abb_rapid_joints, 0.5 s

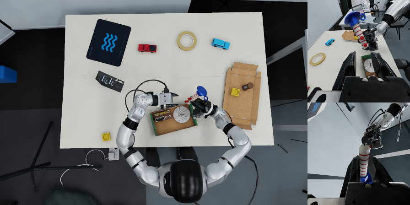R joints -72 -63 101 9 -40 29 -70, 338 -78 213, 41 83 38, -82 14 56, 22. L joints -83 51 -47 19 -52 26 -63, 340 0 236, 3 -92 -40, -100 -1 -5, 34. Camera 224 109 1222, 11 0 -99, -4 -100 0
T_ROB_R: MoveAbsJ [-72.5,-62.9,100.8,9.0,-39.8,29.5,-70.2], vmax, fine, tool0;
T_ROB_R: g_MoveTo 22.0;
T_ROB_L: MoveAbsJ [-83.5,51.0,-47.4,18.7,-52.4,25.6,-62.7], vmax, fine, tool0;
T_ROB_L: g_MoveTo 34.2;

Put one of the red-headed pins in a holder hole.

T_ROB_R: MoveAbsJ [-72.5,-63.1,100.8,9.2,-39.6,29.4,-70.2], vmax, fine, tool0;
T_ROB_R: g_MoveTo 0.0;
T_ROB_L: MoveAbsJ [-82.7,50.5,-47.4,18.8,-50.8,21.7,-63.2], vmax, fine, tool0;
T_ROB_L: g_MoveTo 34.7;
